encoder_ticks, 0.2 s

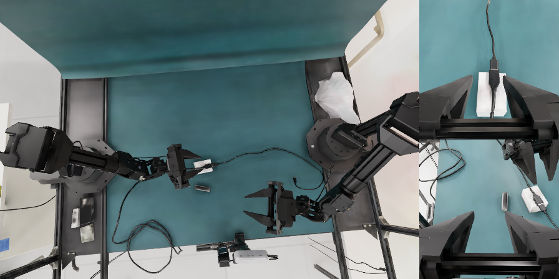R joints 50 -1 39 92 -53 -60, -189 -96 186, 16 90 -40, 99 -16 1, 38. L joints -14 5 53 -37 -30 22, -36 53 92, 11 -85 -51, -99 -13 1, 36. Camera -154 16 1007, 22 -1 -98, -9 -100 -1
2622,2041,2497,3100,1443,1370,38,1892,2101,2646,1624,1704,2294,36

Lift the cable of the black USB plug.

2622,2041,2497,3100,1443,1370,38,1857,2046,2712,1623,1662,2285,42
